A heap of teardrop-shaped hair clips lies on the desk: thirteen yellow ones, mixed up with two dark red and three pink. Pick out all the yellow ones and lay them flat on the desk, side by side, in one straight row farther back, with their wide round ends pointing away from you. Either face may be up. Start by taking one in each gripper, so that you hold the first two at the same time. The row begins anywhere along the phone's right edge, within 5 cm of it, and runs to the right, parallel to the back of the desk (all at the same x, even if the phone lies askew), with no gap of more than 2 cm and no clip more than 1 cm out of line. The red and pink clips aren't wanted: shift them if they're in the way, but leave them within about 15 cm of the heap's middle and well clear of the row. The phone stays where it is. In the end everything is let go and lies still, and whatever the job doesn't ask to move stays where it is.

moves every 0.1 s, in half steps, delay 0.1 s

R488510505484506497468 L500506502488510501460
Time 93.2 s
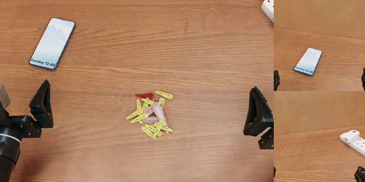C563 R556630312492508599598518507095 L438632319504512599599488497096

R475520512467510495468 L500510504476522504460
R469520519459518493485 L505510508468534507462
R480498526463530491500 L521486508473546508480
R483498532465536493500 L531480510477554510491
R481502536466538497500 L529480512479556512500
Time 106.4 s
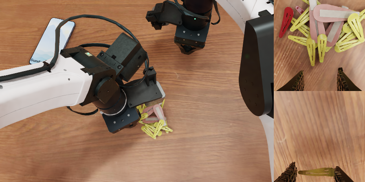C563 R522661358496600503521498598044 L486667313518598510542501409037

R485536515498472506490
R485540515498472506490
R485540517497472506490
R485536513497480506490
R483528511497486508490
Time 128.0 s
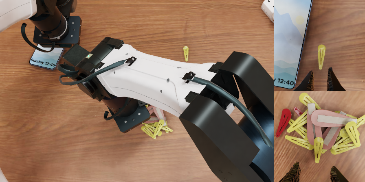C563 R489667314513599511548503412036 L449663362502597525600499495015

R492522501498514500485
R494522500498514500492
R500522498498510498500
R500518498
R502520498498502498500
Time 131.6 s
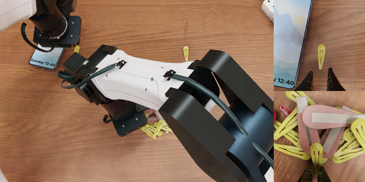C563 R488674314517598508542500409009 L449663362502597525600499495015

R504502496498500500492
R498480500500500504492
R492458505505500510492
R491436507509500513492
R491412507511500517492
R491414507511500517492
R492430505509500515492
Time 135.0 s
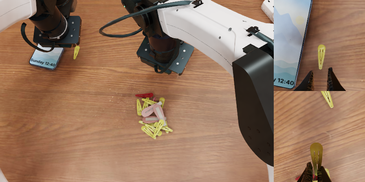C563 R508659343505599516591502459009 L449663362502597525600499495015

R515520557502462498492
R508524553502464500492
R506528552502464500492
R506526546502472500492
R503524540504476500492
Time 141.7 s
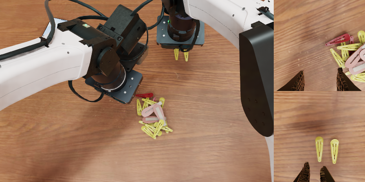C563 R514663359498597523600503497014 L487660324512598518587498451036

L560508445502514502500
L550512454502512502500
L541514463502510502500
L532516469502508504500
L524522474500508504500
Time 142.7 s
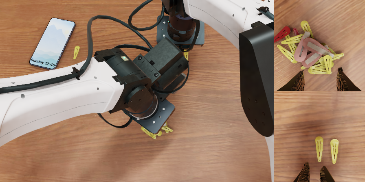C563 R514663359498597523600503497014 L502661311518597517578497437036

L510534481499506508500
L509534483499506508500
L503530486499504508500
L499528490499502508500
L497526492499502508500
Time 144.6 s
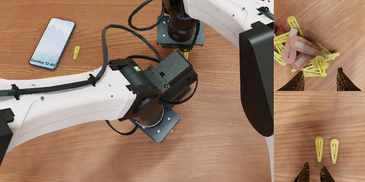C563 R514663359498597523600503497014 L504666309516597516576499435030

L506500500511464487493
L506490502515460487500
L500490506511468491500
L498490506506478496500
L497494508502488498500
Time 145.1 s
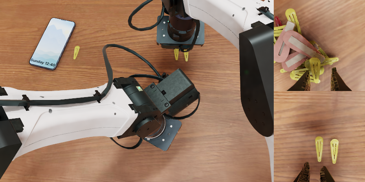C563 R514663359498597523600503497014 L504670307515596523586499449023

L498500506502492500500
L496502504
L496502504
hold
hold
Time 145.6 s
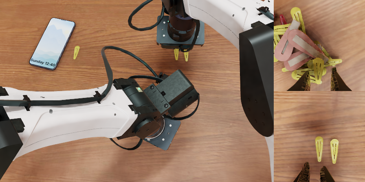C563 R514663359498597523600503497014 L504670308514596524587499451023

hold
hold
hold
L498506500498500502500
L498512498496500504500
L496516496496500504500
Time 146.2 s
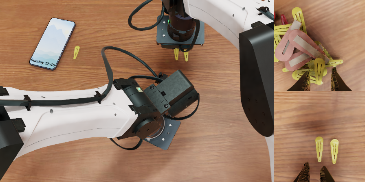C563 R514663359498597523600503497014 L503671308513596524588500452023

L496514498496500504500
L498506500
hold
hold
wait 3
L502502500498502500478
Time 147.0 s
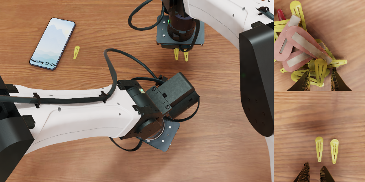C563 R514663359498597523600503497014 L503673307512597523588501452023

L502502500500502500478
L504500498498502500491
L504500498498502500491
L504500500498500498491
L510480503503500492491
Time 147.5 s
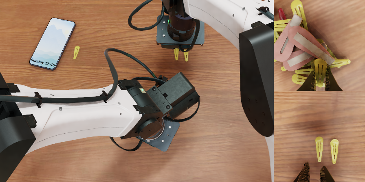C563 R514663359498597523600503497014 L503673307511597523588502452010

L517460507507500487491
L517438509511500483491
L517418511512500479491
L515422511512500479491
L515442509509500483491
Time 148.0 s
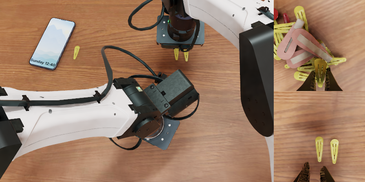C563 R514663359498597523600503497014 L504667308515595526588499452010

L510462505505500490491
L508468503505500490491
L510468503505500490491
L510468503505500490491
L508472503505500492491
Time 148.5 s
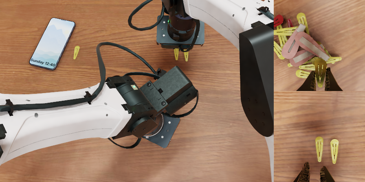C563 R514663359498597523600503497014 L504665308517595527588498452010

L506482503503500494491
L504492502
hold
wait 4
L483494517496494502491
L467490537494488504491
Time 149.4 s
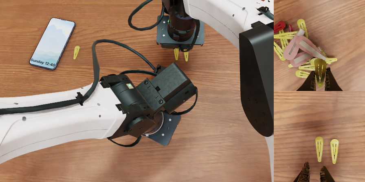C563 R514663359498597523600503497014 L504663309519594528588497452010

L452484556492484505491
L450478570494484502491
L461484557496490502491
L460490555494492504491
L456496556492494505491
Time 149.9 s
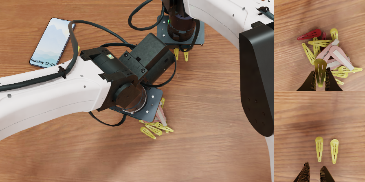C563 R514663359498597523600503497014 L494660319513596526593497464010

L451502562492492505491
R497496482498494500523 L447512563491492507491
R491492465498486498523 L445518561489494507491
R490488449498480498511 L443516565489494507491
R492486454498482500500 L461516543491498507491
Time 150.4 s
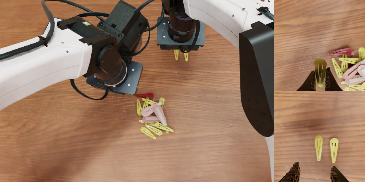C563 R515665356499598520600501500036 L483658333509597524596497474010

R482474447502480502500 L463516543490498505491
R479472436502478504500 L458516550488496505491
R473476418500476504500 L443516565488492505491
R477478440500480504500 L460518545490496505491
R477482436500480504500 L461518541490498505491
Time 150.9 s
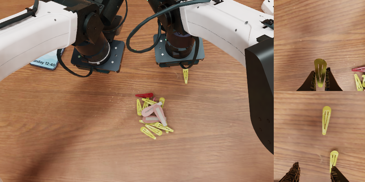C563 R512662345498598519599500512036 L473658344506597521598498481010

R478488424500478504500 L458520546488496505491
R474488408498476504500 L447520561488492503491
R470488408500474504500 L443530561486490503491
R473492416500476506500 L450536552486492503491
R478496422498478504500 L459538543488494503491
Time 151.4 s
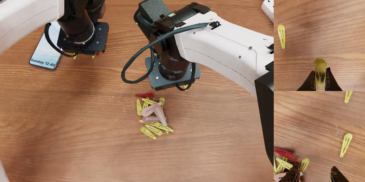C563 R508662330496598518596499526036 L464659354503598517599499488010

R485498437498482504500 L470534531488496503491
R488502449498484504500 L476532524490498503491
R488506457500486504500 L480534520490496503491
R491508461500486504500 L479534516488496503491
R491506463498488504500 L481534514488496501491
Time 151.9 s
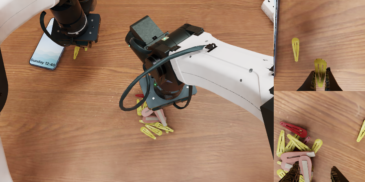C563 R506664322495599516594499535036 L460661360502599514600499492010

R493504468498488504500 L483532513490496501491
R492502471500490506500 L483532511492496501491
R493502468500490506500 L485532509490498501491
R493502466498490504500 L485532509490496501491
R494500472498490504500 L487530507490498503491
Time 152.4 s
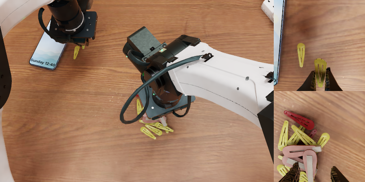C563 R505666319495599515592499539036 L457663362502599513600499494010

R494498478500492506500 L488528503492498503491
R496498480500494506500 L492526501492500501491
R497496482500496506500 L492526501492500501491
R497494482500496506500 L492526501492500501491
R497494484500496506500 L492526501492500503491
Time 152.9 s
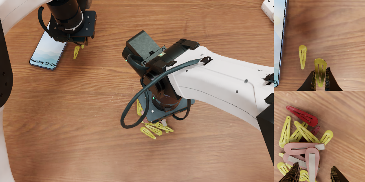C563 R505667318494599516591499541036 L457664363501599512600499495010

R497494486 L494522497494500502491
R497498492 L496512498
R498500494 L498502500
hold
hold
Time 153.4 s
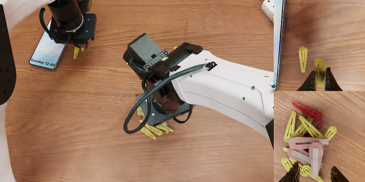C563 R505666316492598516590501543036 L456666363501600510600500495010

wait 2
R497510508498504498495 L496510500498500500491
R491520515498508498495 L494520500
R493526513496506496500 L494526500496500500491
R495534508494506495500 L498528502
R495522508494506497500 L500528502496500500491
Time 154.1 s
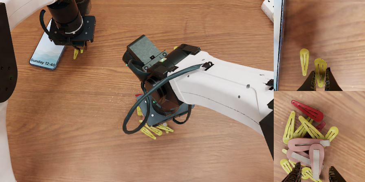C563 R505669316493599514591500542032 L455670362500600507600500495010

R493512511498504498500 L502526502
R491506513 L502518502
R491506513 L502506504
R491506513
R491506513
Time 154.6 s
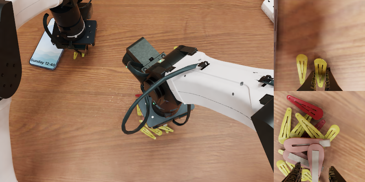C563 R505670316494599513591500542032 L455673362500600505600500495010

R493504509
R498508504498504498500
R500512500496502496500
R504518496496502496500
R505518494494500495500
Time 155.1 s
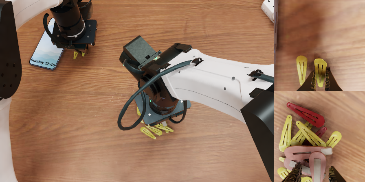C563 R504672317495599512592500540032 L455673363500600506600500495010

R507516493496500496500
R505514494496500496500
R507514491496500496500
R507514491496500496500
R507514491496500496500
R507514491496500496500
R507514491496500496500
R507514491496500496500
R507514491496500496500
R507514491496500496500
R507514491496500496500
R507514491496500496500
R507514493496500496500
R507514491496500496468 L500502498498500500514
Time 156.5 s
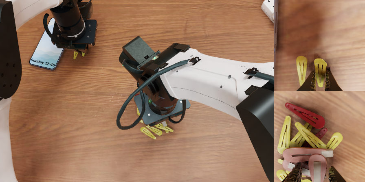C563 R503672317495599512592500540032 L455673363500600506600500495010

R507514491496500496468 L500500498500500500507
R513514493498500494482
R514514495498500494482
R513514493498500494482
R513514493498500494490
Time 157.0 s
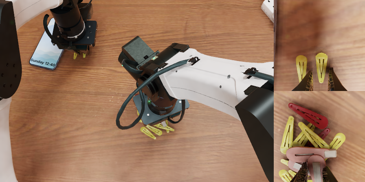C563 R503672317494599511591501540019 L455673362500600506600500495017

R513514493498500494490
R508494499502500498490 L501478508506500500500
R504472506508500503490 L503458512510500499500
R503452508511500507490 L503438514514500497500
R503430508515500509490 L503416514518500497500
R503436508515500509490 L503424514516500497500
R504452506510500505490 L501444510512500497500
R508474501506500502490 L500468506508500499500
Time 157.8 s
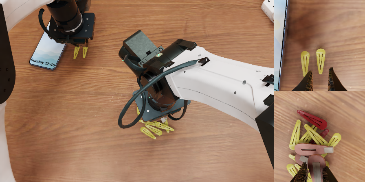C563 R502666318490598516591503540019 L456666364501599512600499495017

R508480499 L500476504
R508480501 L500476504
R508480501 L500476504
R508482501 L500478502
R508488501 L500482502
R508498499 L500492502
